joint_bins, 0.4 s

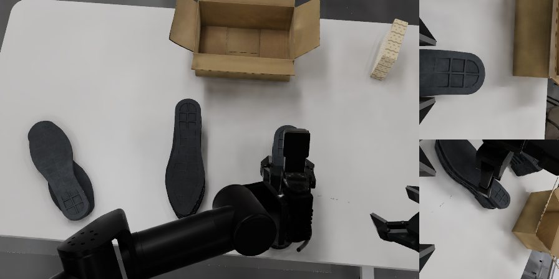R joints -4 -84 26 -119 -63 23 11, 417 -285 172, 50 49 -71, 70 -71 0, 79. L joints -42 1 -71 -70 81 12 71, 504 -99 67, 67 3 -74, 9 -100 4, 62. Camera 142 6 1094, 36 5 -93, 15 -99 0

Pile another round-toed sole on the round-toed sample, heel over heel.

128 128 128 128 128 128 128 190 122 128 114 135 138 117 124 64
